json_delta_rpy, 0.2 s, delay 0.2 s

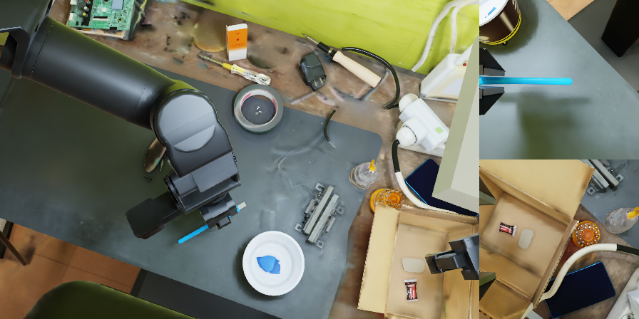R 312 -323 179, 0 1 -100, 61 -79 0, 69. L 249 53 80, -13 -14 -98, 63 76 -19, 12. Camera 157 -23 873, 25 10 -96, 36 -93 0

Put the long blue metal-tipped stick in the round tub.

{"right": {"grip": 0.66}, "left": {"position": {"x": -4.9, "y": -23.1, "z": 8.5}, "rotation": {"roll": 2.6, "pitch": 4.7, "yaw": 7.8}, "grip": 0.00}}
